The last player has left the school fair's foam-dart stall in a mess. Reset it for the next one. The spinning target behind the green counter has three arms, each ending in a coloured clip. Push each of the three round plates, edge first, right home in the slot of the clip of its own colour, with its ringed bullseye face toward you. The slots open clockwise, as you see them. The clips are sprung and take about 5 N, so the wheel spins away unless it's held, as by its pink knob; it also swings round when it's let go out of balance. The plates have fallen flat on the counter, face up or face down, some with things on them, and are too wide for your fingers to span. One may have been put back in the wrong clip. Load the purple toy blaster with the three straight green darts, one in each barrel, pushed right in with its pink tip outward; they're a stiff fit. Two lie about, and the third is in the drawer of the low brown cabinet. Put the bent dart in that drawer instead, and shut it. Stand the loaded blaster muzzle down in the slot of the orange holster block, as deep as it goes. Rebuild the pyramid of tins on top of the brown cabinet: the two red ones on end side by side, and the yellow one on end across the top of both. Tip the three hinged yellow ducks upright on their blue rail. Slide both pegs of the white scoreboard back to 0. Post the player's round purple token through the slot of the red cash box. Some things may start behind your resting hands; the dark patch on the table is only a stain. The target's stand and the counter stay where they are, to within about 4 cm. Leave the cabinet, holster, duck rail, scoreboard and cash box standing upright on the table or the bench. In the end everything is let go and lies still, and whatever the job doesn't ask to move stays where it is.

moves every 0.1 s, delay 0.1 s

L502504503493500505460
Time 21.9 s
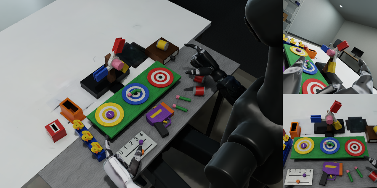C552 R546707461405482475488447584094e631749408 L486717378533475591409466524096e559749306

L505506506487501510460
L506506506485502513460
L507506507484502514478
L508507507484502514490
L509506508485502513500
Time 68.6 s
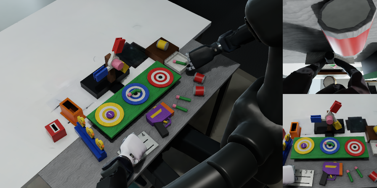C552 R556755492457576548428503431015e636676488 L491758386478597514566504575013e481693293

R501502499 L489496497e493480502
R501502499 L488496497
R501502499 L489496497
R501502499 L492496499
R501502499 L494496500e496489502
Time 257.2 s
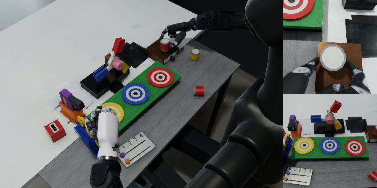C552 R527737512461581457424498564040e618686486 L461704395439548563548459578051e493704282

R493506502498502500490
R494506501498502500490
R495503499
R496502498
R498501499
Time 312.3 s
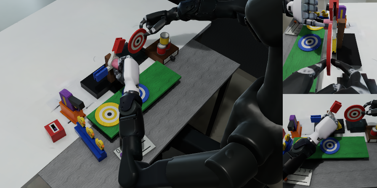C552 R501706496451550428419505559004e600672485 L476720466439548563548460578036e496727351

R493497494
R493496494
R493496494
R494497494
R496499496
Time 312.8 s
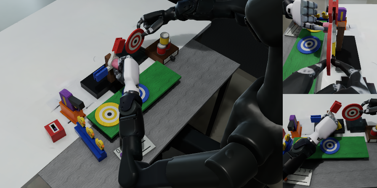C552 R499705494452550428418504558004e598671484 L476720466439548563548460578036e496727351

R497499498
R498500499
hold
hold
hold
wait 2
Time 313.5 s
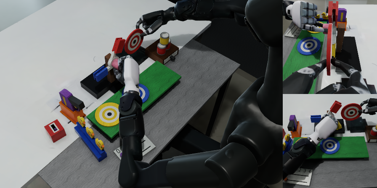C552 R498704494452549428418505558004e597671484 L476720466439548563548460578036e496727351

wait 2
R499499498
R497497496
R496496494
R496495495501499501500
R496496494
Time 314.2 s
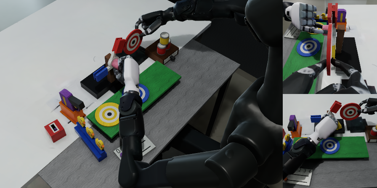C552 R497704493451550428419505558004e597670484 L476720466439548563548460578037e496727351

R496497495
R496497495
R497497495
R497497495
R497497495
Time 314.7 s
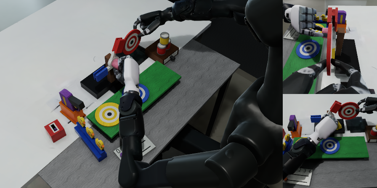C552 R496703491451550428419504558004e596669484 L476720466439548563548460578037e496727351

R495495493
R494493491
R493492489
R493491487
R493491487
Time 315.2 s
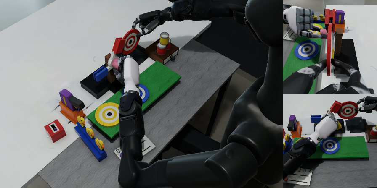C552 R494702491450551430420505560004e595668483 L476720466439548563548460578037e496727351

R493491486
R492490486
R491489484499498502500
R491489484
R490488482499497502500
